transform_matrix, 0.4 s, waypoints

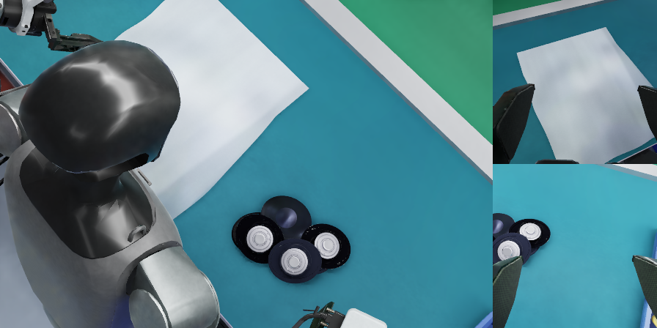R 177 -273 170, 74 34 -58, 41 -91 -1, 82. L 153 279 237, 75 -32 -58, -36 -93 5, 82. Camera -51 -319 1230, 22 27 -94, 78 -63 0
right matrix: 0.534 0.409 0.740 0.177 0.230 -0.913 0.338 -0.273 0.814 -0.010 -0.581 0.170; gripper: 0.082
left matrix: 0.560 -0.359 0.746 0.153 -0.170 -0.932 -0.321 0.279 0.811 0.053 -0.583 0.237; gripper: 0.082

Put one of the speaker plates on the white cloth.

right matrix: 0.461 0.559 0.689 0.177 0.396 -0.824 0.404 -0.254 0.794 0.087 -0.602 0.153; gripper: 0.076
